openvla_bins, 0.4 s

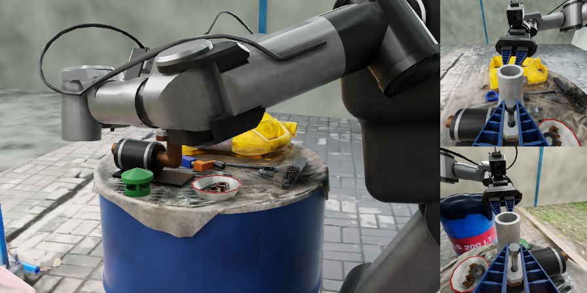R -85 -116 1201, -52 44 -73, -85 -16 51, 17. L -127 -83 1100, 37 -7 93, 93 11 -36, 16. Camera 430, 0 -96 -29

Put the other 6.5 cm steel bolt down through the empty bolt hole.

128 132 129 128 128 128 0 128 131 129 128 128 128 0
